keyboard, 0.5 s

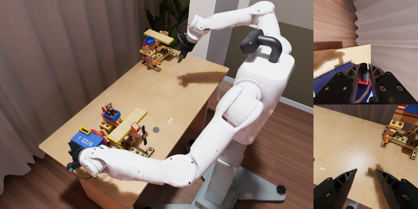R 138 825 1205, -36 93 9, 25 0 97, 49. L -380 906 590, -65 58 49, -47 -81 34, 18. Camera 1036, 0 71 70, 100 0 0

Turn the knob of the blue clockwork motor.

L> d14 s10 x7
